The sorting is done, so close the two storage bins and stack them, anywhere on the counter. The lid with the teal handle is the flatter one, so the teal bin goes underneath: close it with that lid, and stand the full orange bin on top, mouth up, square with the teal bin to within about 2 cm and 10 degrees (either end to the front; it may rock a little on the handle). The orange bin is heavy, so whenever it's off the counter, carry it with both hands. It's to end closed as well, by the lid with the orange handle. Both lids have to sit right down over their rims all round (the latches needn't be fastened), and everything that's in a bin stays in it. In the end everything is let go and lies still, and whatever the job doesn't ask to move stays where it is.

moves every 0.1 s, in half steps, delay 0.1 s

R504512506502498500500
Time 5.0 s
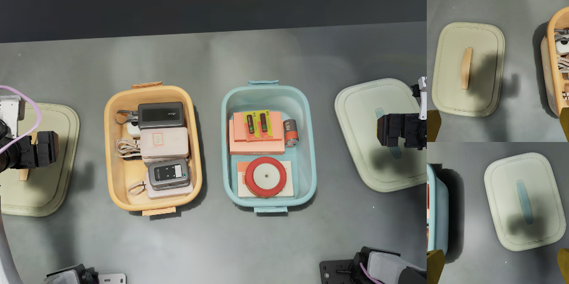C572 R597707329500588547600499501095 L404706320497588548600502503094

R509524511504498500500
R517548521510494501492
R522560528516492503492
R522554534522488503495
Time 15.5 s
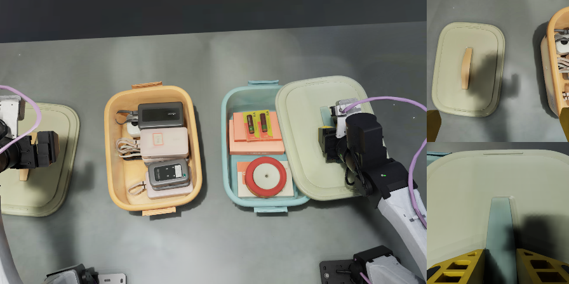C572 R567740340489571570599501514026 L404706320497588548600502503094

R425446507527518510490
R437446514527516512490
R441446514525518514490
R435446512525518514490
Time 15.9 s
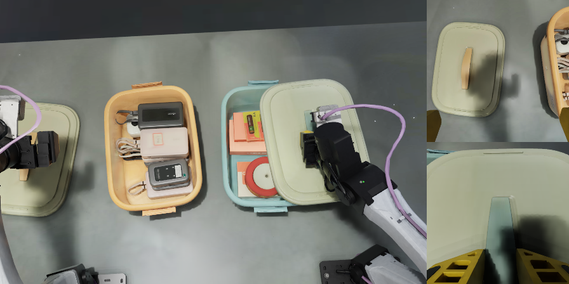C572 R556741338493569572600500510026 L404706320497588548600502503094

R417446507523516514490
R431444507523514516490
R443444510521516515490
R453444511521516515490
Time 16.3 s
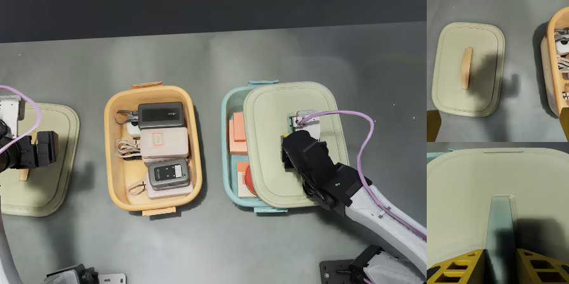C572 R545742336495567574600499507026 L404706320497588548600502503094

R449444511521514515490
R451444509519512515490
R459444509519512515490
R465444510519510515490
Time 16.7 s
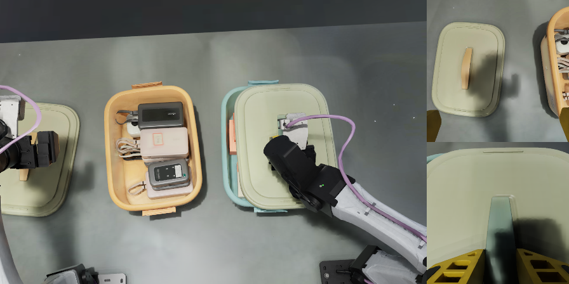C572 R540743336497567575600499505026 L404706320497588548600502503094

R475444512519508515490
R475442512519508515490
R473442512517508515490
R467442512517506515490
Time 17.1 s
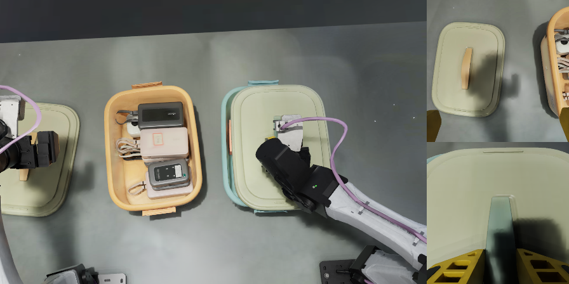C572 R537743335498566575600499503026 L404706320497588548600502503094

R467444512517506515490
R471444512519506515490
R477444513519506515490
R481442513517506515490
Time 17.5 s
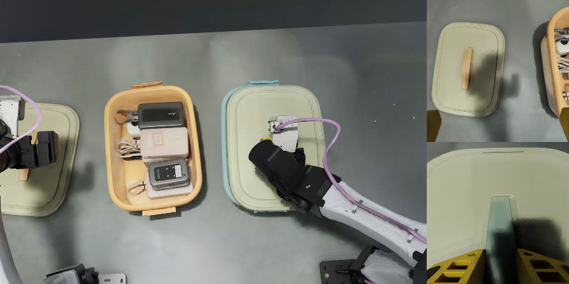C572 R535743335499566575600499502026 L404706320497588548600502503094

R483442515517504515490
R483442515517504513490
R483442515517504513490
R483442515517504513490
